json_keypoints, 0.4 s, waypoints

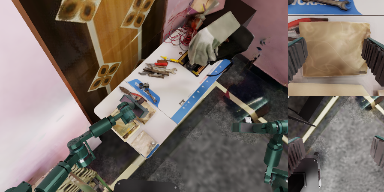R 443 -453 232, 26 0 -97, -1 -100 0, 80. L 587 73 87, 36 -29 -89, -62 -78 1, 68. Camera 71 48 1430, 40 1 -92, 6 -100 2
{"right": {"points": [412.3, -452.9, 347.6, 443.6, -402.6, 231.9, 443.1, -502.5, 231.4]}, "left": {"points": [544.7, 108.1, 193.7, 559.8, 38.4, 87.6, 614.8, 107.4, 86.8]}}

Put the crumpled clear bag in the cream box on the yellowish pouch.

{"right": {"points": [411.9, -452.9, 347.5, 443.4, -402.6, 231.8, 442.8, -502.6, 231.4]}, "left": {"points": [545.7, 104.9, 139.1, 561.1, 34.9, 33.1, 615.7, 104.9, 31.9]}}
